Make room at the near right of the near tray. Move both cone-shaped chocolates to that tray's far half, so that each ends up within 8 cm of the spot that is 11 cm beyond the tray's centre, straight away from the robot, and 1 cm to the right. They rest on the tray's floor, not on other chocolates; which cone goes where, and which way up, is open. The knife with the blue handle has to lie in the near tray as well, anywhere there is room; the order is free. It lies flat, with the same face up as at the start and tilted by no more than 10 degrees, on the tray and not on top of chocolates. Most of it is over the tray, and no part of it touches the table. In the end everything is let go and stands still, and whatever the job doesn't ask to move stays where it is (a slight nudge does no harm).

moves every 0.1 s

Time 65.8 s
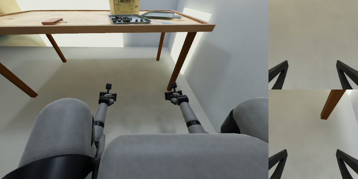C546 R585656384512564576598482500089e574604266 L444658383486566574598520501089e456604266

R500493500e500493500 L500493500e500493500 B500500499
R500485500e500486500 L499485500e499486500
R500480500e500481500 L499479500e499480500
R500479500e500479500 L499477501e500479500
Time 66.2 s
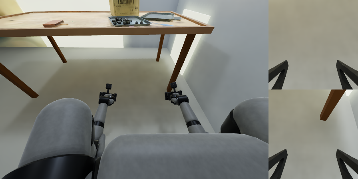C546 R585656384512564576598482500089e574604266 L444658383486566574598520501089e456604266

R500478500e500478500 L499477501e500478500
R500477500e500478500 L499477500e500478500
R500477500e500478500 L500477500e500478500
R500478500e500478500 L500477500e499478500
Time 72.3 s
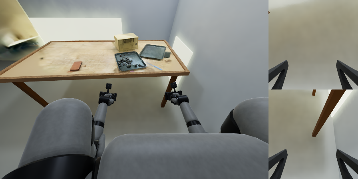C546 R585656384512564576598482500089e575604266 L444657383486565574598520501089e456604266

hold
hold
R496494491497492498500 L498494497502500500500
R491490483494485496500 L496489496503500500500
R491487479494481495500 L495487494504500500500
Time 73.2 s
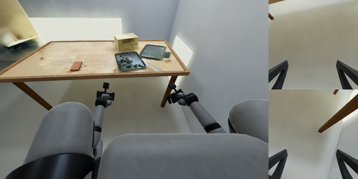C546 R578648372491574566588475540089e594597258 L440649380485559580598520503089e454607259

R490490477493481495500 L496489494504500499500
R491490477492481495500 L498488495504500500500
R491489477492481495500 L496487494505500500500
R492485480494481495500 L495487494505500500500
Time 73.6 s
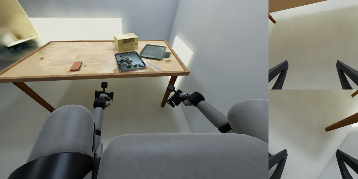C546 R574645362480582553573476564089e605587256 L439644378485554583598519505089e455608255

R491484482494481495500 L494488494504500500500
R490486480493480495500 L496488494504500500500
R491485481494480495500 L496486495505500500500
R493484482495481495500 L496487494505500499500
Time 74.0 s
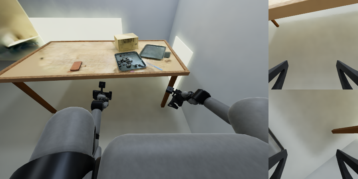C546 R570640353472588538552480583089e614575257 L437639376485549586598519506089e455609251

R492484481494481494500 L496488494504501499500
R492485481494480494500 L496487494504501500500
R492483482495480495500 L496486494505500500500
R493483482495481494500 L497487494505500500500
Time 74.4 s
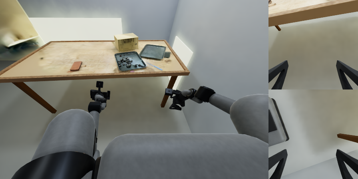C546 R566636344470593521527487595089e618563259 L436633374485543589598519508089e455609247

R492485481494481494500e506468508 L497488494504500500500
R491484482494480495500e504470509 L496487494504501500500
R494482484495480494500 L496486495505501499500
R495483485496481494500 L496487494505500499500e504501491
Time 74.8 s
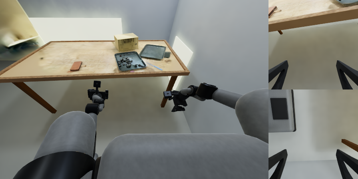C546 R562631336473596504500495600089e620554261 L434628372485538591598518508089e455609244

R490486481495481495500 L497488494504500500500
R492490482497480495500 L496487494504500500500
R494490487501480495500e501481503 L496486495505501500500
R495492488503480495490e501479502 L496486495505501500500
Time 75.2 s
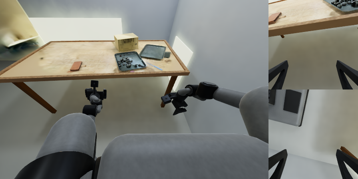C546 R558628327478597493472500596087e620549262 L432623370485532593598518510089e455610241

R497490491504480495490 L497487494504500499500
R498490493505479495489 L497487494504500499500
R495492489504479496495 L497486494505500500500
R495495485503480496492 L497487494505501500500
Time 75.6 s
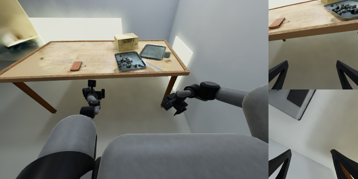C546 R556625323485599494447497585073e620544262 L430618368485527595598518511089e456610238

R496495487504480496494e499485500 L497487494505501499500
R496495487504479495491e498485502 L496486495505500499500
R496492492505479495494 L497486495505500500500
R497491495506480495491 L497486494504500500500
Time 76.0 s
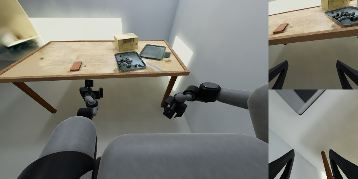C546 R554624318491600495425497566061e620540262 L428613366485521597598517512089e456610236

R496494489504479496494 L497487494504500499500
R495496487503481496492 L497488495504501499500
R498496491503484496495e497488503 L497489495504501500500e496497494
R498496492502487497500e496486504 L498491496503500500500e495497494
